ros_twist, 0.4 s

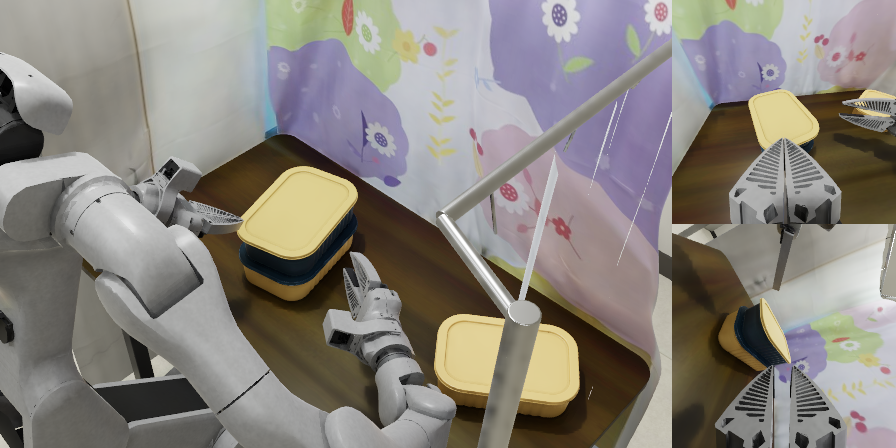R 468 -86 156, 52 85 -11, 34 -9 93, 29. L 366 118 194, 78 -10 -62, -13 -99 0, 0. Camera -289 -806 1255, 51 51 -69, 71 -70 0

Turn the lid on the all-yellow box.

right_twist: {linear: {x: 0.042, y: -0.123, z: -0.021}, angular: {x: 0.52, y: 0.63, z: -0.98}}
right_gripper: {position: 0.031}
left_twist: {linear: {x: 0.000, y: 0.000, z: 0.000}, angular: {x: 0.00, y: 0.00, z: 0.00}}
left_gripper: {position: 0.000}
